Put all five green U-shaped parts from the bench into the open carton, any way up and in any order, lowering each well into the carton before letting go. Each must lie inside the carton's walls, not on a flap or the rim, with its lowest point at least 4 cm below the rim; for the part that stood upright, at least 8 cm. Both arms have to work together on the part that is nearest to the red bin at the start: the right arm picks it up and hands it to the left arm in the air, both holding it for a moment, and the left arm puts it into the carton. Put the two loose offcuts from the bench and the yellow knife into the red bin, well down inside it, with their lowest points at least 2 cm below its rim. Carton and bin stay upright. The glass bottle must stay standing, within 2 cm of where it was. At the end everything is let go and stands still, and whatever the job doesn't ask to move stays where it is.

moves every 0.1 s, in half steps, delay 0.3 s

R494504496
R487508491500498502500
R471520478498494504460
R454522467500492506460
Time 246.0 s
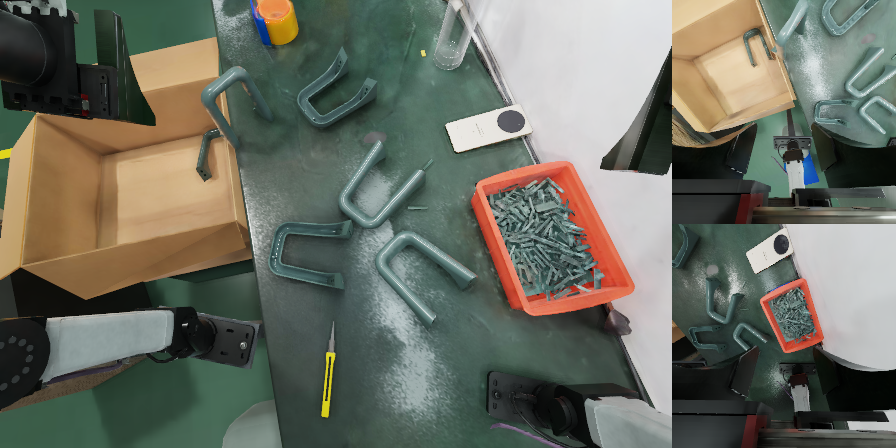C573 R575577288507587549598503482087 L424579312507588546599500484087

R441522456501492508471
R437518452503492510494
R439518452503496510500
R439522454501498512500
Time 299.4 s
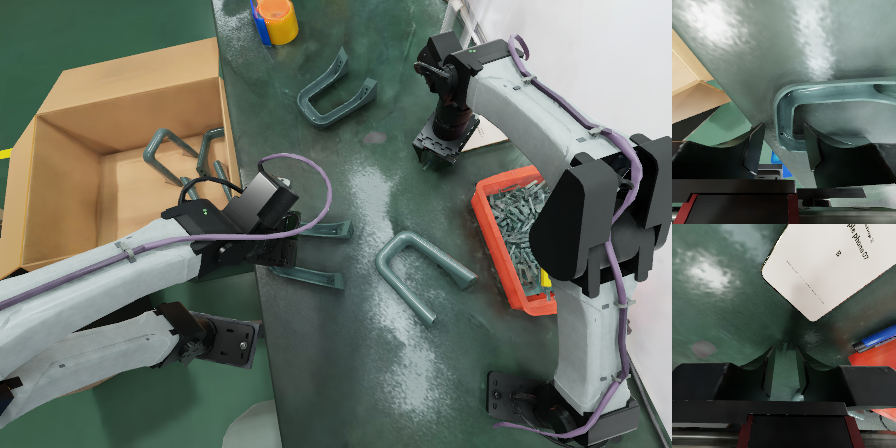C573 R539653329510599513582499442033 L458652280504596527599500485061

R496574494494498498500 L491540509508496505500
R494574494494498498500 L491540509508496505500
R494574494494498498500 L491536511510496503500
R496574494492498497467 L491536511510496503460
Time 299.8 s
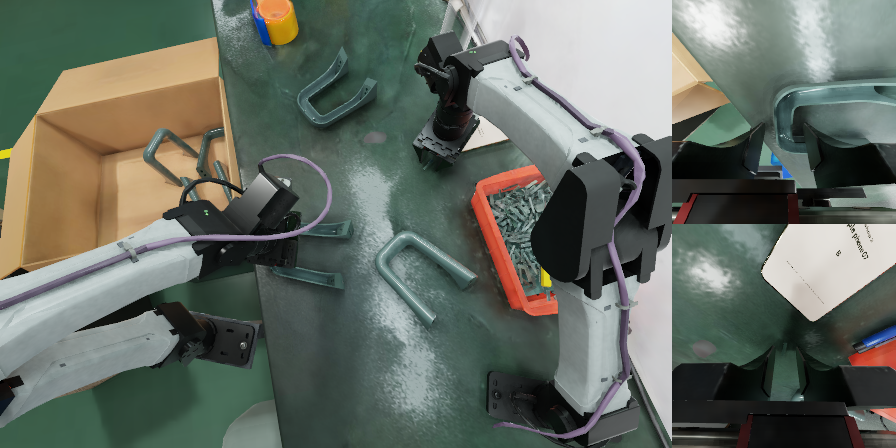C573 R539653329510599514582500442033 L458652281505596528599500485061

R496574494492498497467 L493534512510496503460
R492574495492498499483 L490532507510496503460
R490574495492498499500 L486534501508496505474
R490574495492498499500 L488530505508496505474
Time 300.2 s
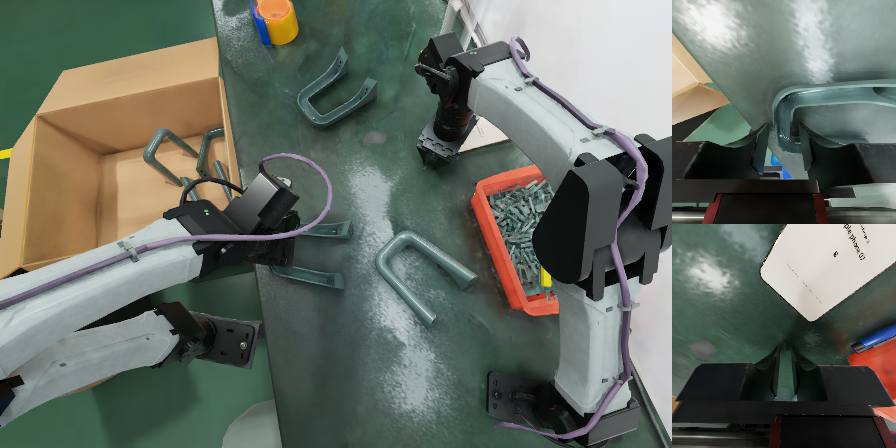C573 R539653329510598514582499443011 L459652281505596528599499484037

R490574495492498499500 L488532505508496505474
R490550499494498500497 L490514507508496505490
R490526503496498500497 L493494512510496503490
R490494503 L491470509508496503490
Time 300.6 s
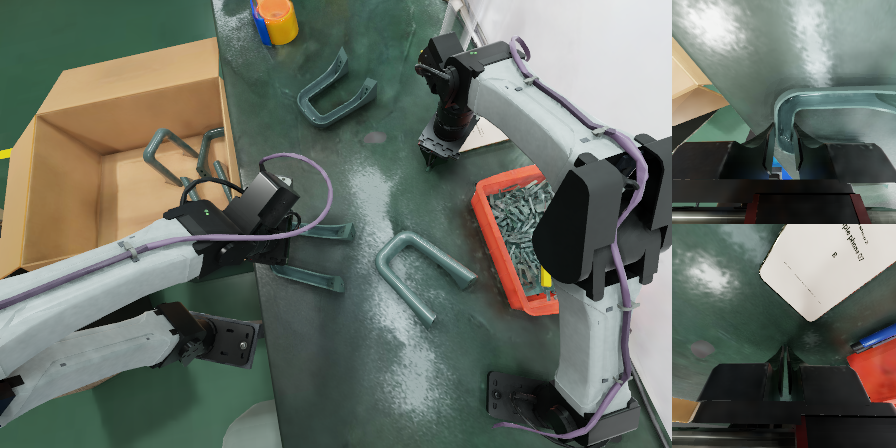C573 R539653329511598514582499443004 L459652281506596529599499484027

R490460501 L491444509508496503490
R492438497 L493422512510496503490
R495424488494498500497 L495408510510496503490
R497444478490498499497 L488428503508496505490
R500466472486498497497 L480450497503496508490
R500490470486498497497 L476472492501496508490
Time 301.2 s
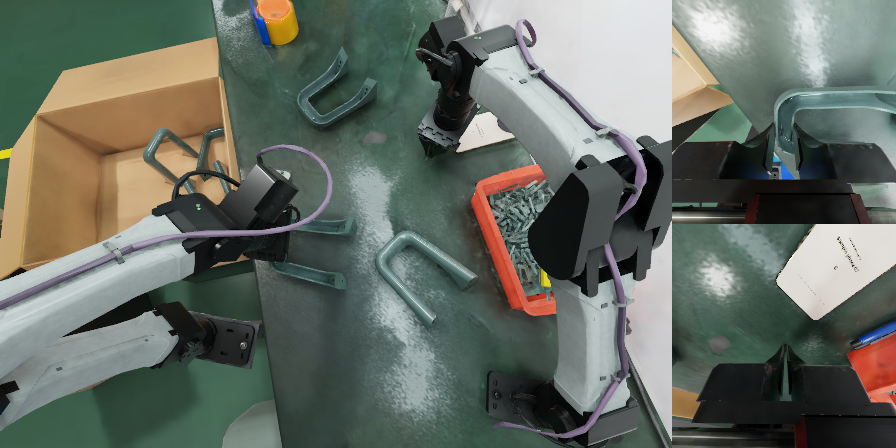C573 R538646333509598518582503443004 L460646283507595530599498484027

R500502474486498497497 L482478497504496506490
R500510476488498497497 L486480503508496505490
R497510480488498497497 L490480505508496503490
R497510484490498497497 L492480507510496503490
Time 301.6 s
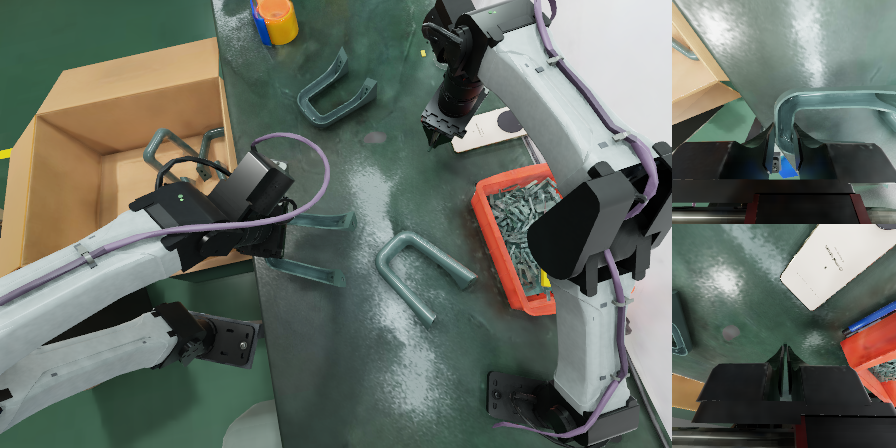C573 R538639333509598519582503443004 L460640283506595530599498484027

R497508484490498499497 L491480509510496501490
R495508486492498499497 L491480509510496501490
R495508486492498499497 L493480510510496501490
R495508486492498499497 L494480508510496501490
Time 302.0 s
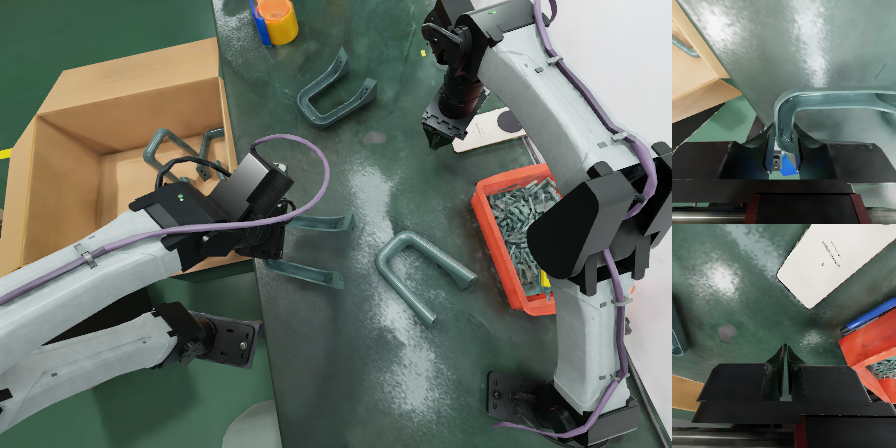C573 R538639332510598516582501443004 L459640282505596528599499484027

R495508488492498499497 L494480508510496503490
R495508488492498499497 L493480510510496503490
R495508488492498499497 L491480509510496503490
R495506488492498499497 L493480510510496501490
R495508488492498499497 L493480510510496501490
R495506488494498500497 L493480510510496501490
R495506488494498500497 L493480510510496501490
R495504488 L493480510510496501490
R495504488 L494482508508496501490
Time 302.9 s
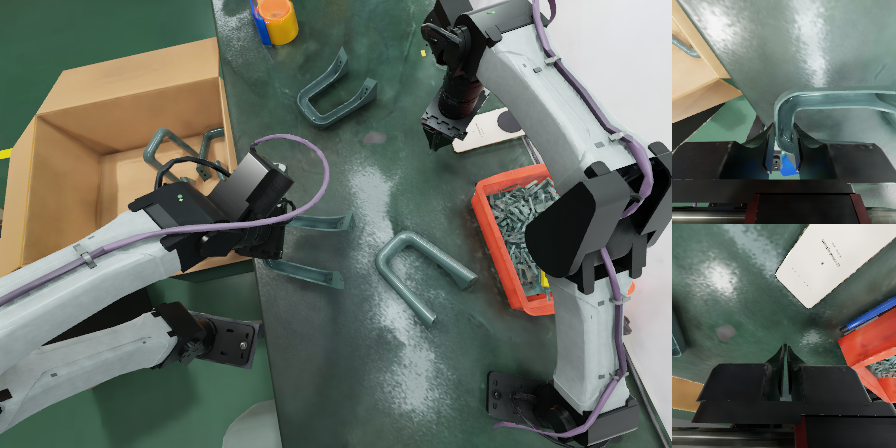C573 R538639332510598516582501443004 L459640282505596529599499484027

R495506488 L496488506506496502490
R495504488 L496496502
R495504488
R495506488
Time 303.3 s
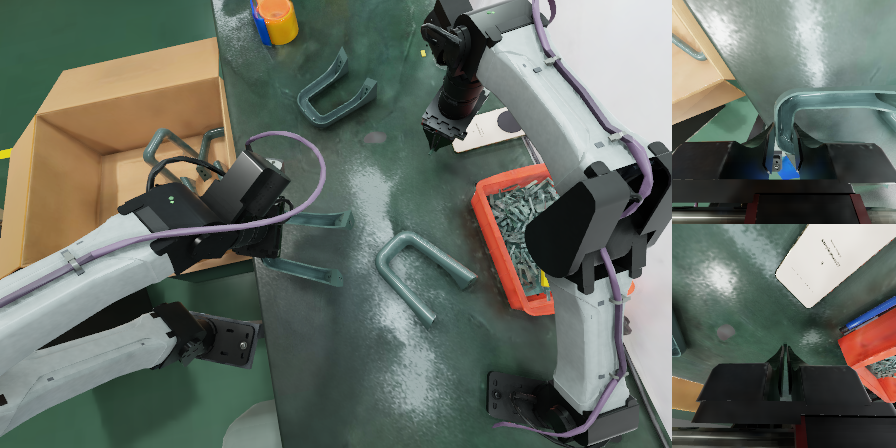C573 R538639332510598515582501443004 L459638283505595532599499485027

R495504488
R495504488
R495504488
R497492488494496500497 L492500501500498500490
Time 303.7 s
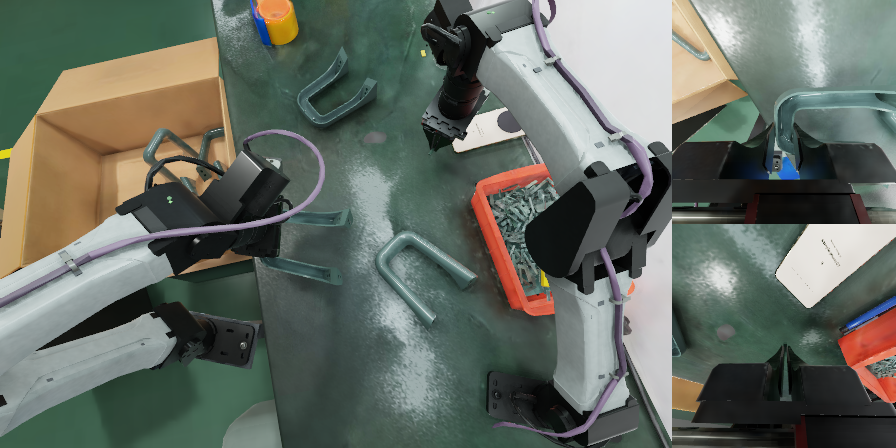C573 R538639332510598515582501443004 L458638283504594533599500486027

R499478484494494500497 L484500503500494500490
R512460473496490502497 L457500507498486502490
R525448457496484502497 L435500512498478502490
R542442439498480502497 L415504511496470504490
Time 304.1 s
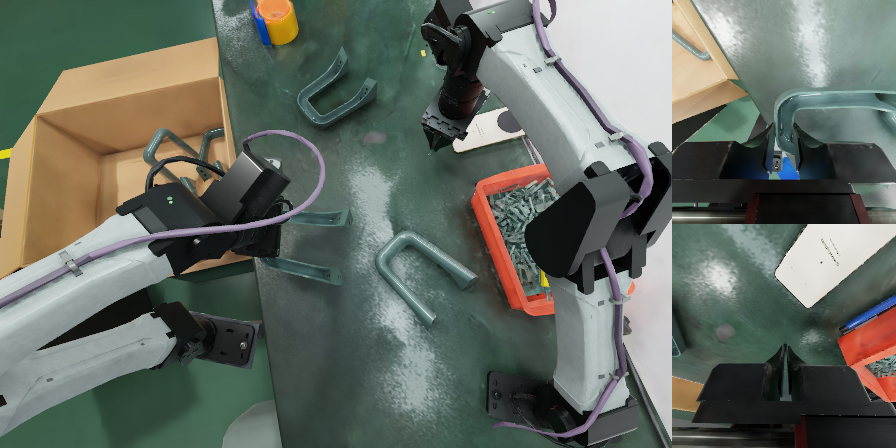C573 R538638332510598515582500443004 L458638283504594533599501486027

R546422439508476506497 L408510504492472505490
R553416447517476509497 L404516498488472507490
R555426461523474512497 L404520494486472507490
R553448461521470511497 L410520492486474503490
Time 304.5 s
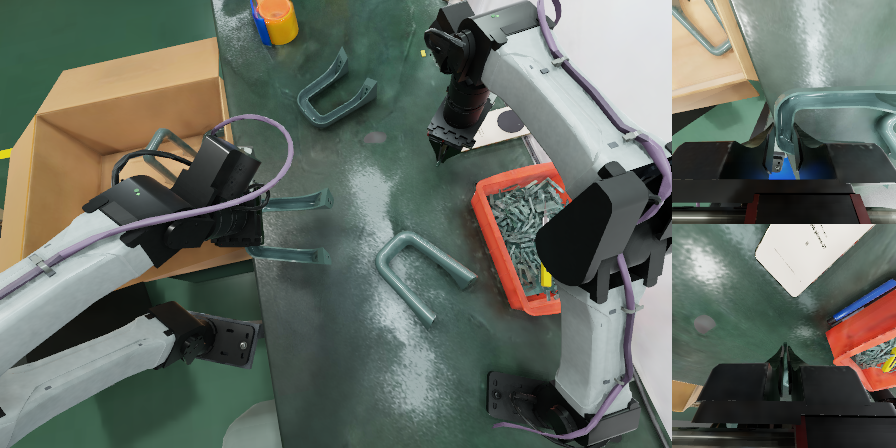C573 R542638323512599508585494447004 L449635287500593536600500502027

R551464461519468509497 L412518492486476501490
R551470459519466509497 L416518493486476499490
R551470459522466507497 L420518493486478497490
R551468459526466508497 L426516497486482495490
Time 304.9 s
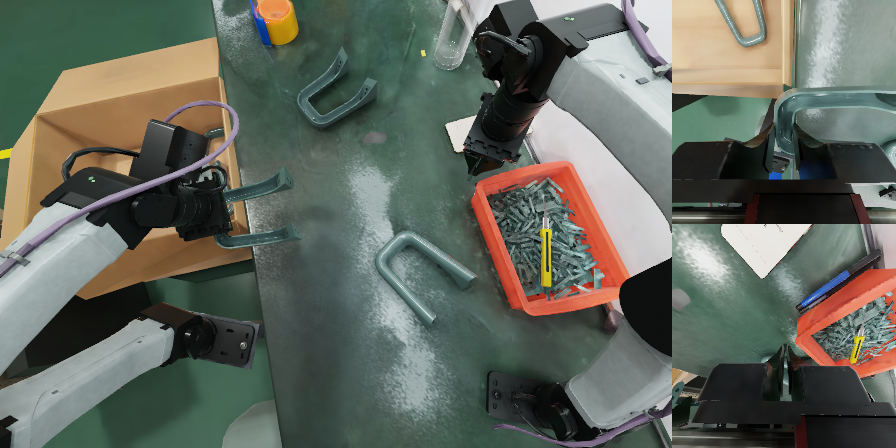C573 R553630312509599512589497455004 L433635290489594532597503524027

R551470461526466506497 L428516501486484493490
R551474461526468506497 L429510512488486493490
R553478461524468504497 L429506518493488492490
R553486459524470502497 L429504520493490492490
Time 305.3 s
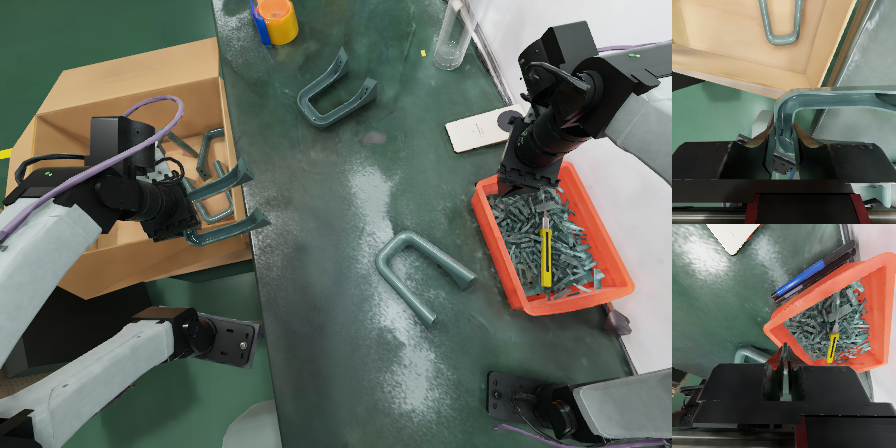C573 R562629301507599516594499466004 L418636290481595525590507543027

R553488459524472502497 L427506519495492490490
R553492459524476500497 L426506521495496490490
R553496461524478500497 L424508523497500490490
R550504463524482498497 L424510525497502490490
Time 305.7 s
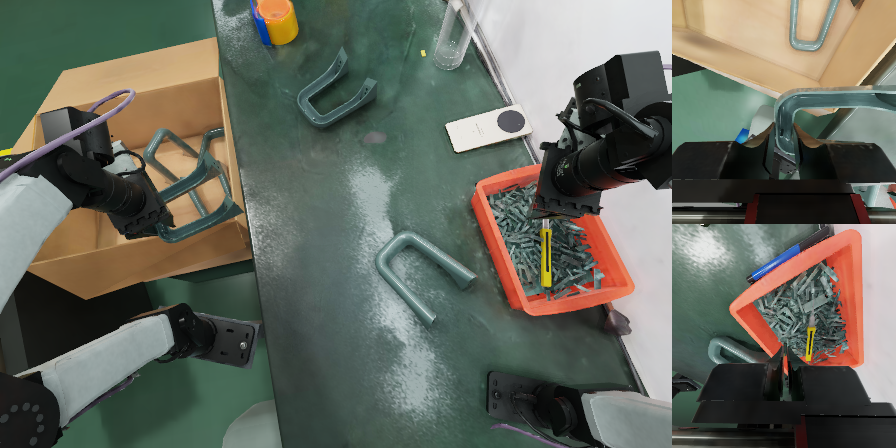C573 R573628291505598521597500476004 L404636291478596516583509554027

R550512463522486497497 L424510525499504490490
R544524471522488497497 L424510527499506490490
R542534477522490497497 L422510527501508488490
R529538492522490497497 L422512525501510488490
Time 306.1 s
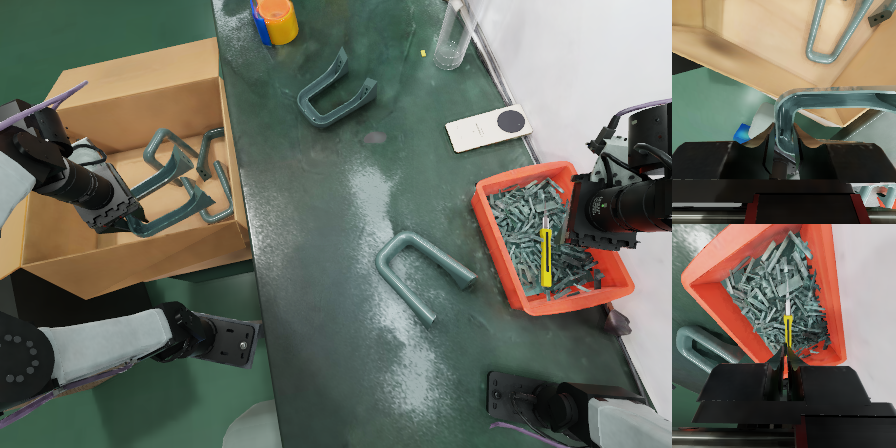C573 R582630280506596526598499480004 L390636293479597511579510560027

R518536507522490497497 L423514521499512488490
R509522523522490497497 L424514521499514486490
R504510528522490499497 L427516519499516486490
R504496530522492499497 L429520516499516484490
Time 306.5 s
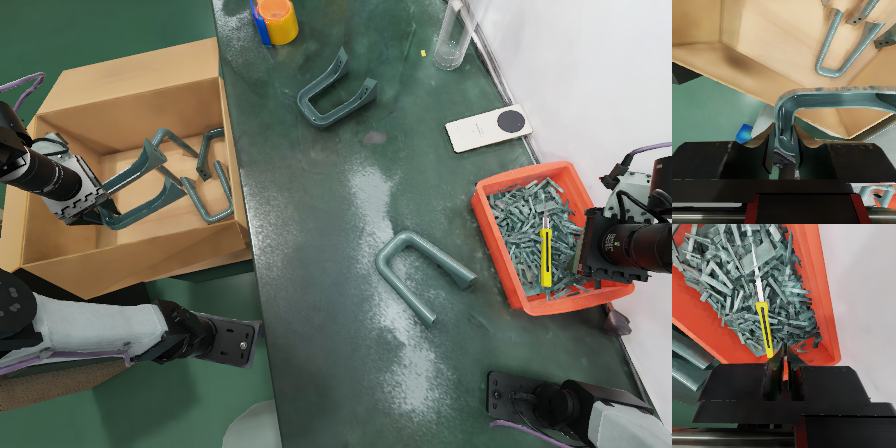C573 R589637272507596527598498480004 L378635296479597510578510562027

R502492526520494501497 L433526512497518484490
R501490522516494501523 L435536510497518482490
R499488520516494501523 L437546510497520482490
R497488520514494501518 L443560508497520482490
